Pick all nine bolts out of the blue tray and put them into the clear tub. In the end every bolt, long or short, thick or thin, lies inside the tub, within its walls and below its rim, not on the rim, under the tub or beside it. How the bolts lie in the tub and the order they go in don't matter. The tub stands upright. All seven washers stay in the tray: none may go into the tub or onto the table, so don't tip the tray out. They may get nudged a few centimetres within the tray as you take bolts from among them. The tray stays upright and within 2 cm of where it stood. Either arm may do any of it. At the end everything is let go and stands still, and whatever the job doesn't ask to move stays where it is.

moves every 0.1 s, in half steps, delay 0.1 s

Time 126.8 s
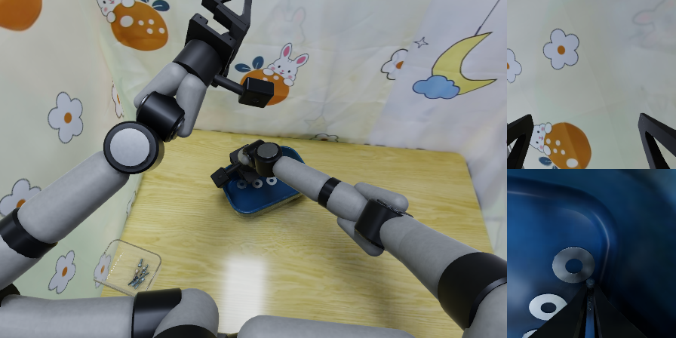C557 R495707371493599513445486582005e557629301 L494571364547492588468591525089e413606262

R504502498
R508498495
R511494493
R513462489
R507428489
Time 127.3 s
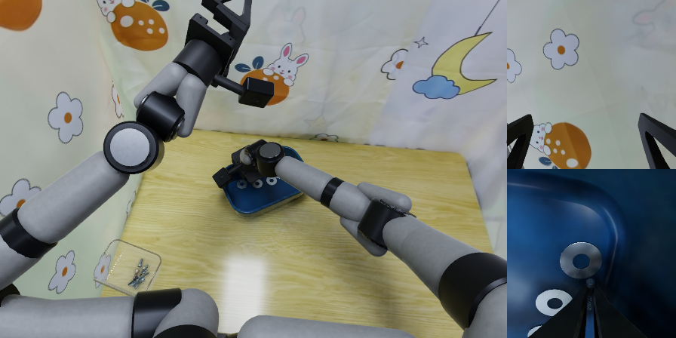C557 R497706370494599511445488583005e559628301 L494571364547492588468591525089e413606262

R503396494
R505386493
R507432493
R508478499
R506506495
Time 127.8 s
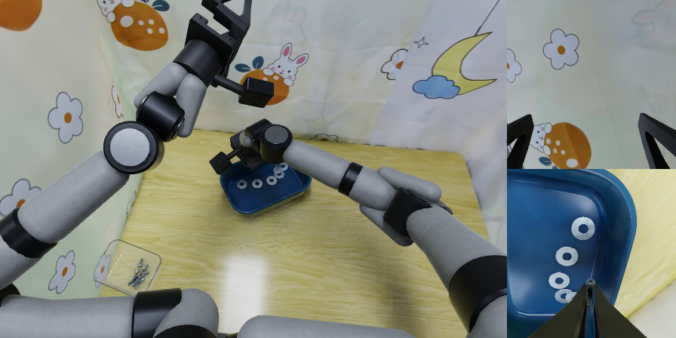C557 R497685369494599513444486582005e567622302 L494571364547492588468591525089e413606262

R504506496
R499504494
R499504494
R499504494
R500504498
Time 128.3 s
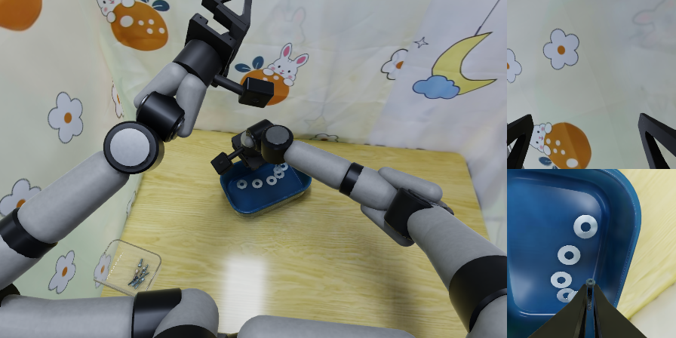C557 R498685368494599512445487582005e568622302 L494571364547492588468591525089e413606262

hold
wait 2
R480500480500494502496
R460500460502490504496
R446500445502486504496
R446498449502486504496
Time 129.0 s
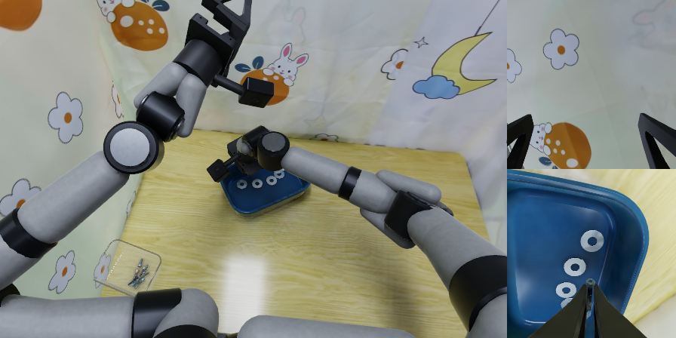C557 R494686363493599512442487580005e568623302 L494571364547492588468591525089e413606262

R449498453505486506496
R447498451505486506496
R445498453505486506496e486494501
R445494457507488505496e482492504
R445490457507486505496
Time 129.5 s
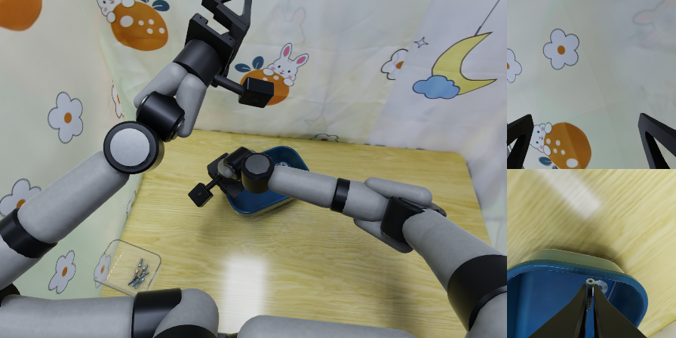C557 R482688349489599511433485573005e566624301 L494571364547492588468591525089e413606262

R441488458507486505496
R443492456507486505496
R443494454507486505496
R443496452505486506496
R443494454505486508496
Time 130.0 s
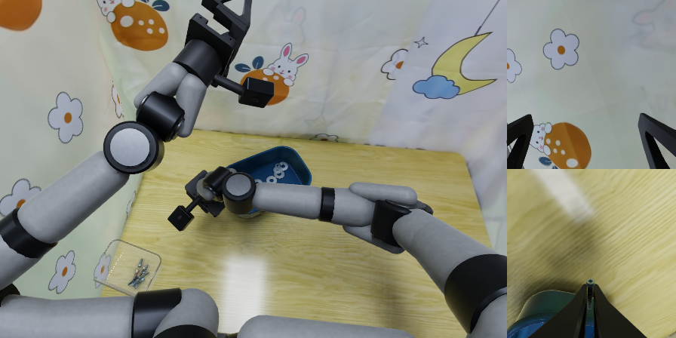C557 R470687337485598512426481564005e561625301 L494571364547492588468591525089e413606262

R441492454507486507496
R443494454507486507496
R441494452505486506496
R443494454505488506496
R443494454505486506496
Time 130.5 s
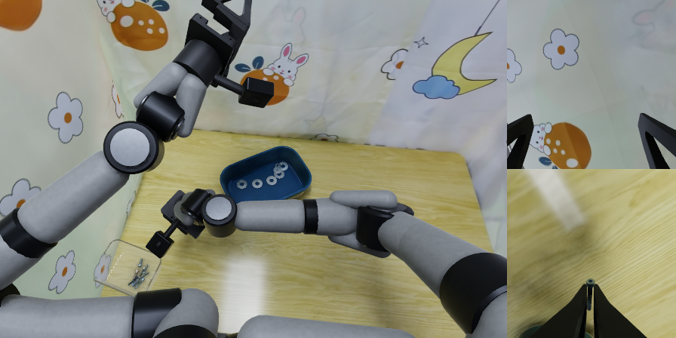C557 R457687324480597512419477554005e554627300 L494571364547492588468591525089e413606262

R445496455505486508496
R443496456507486507496
R443496452505486506496
R441494454505486506496
R441494456505486508496
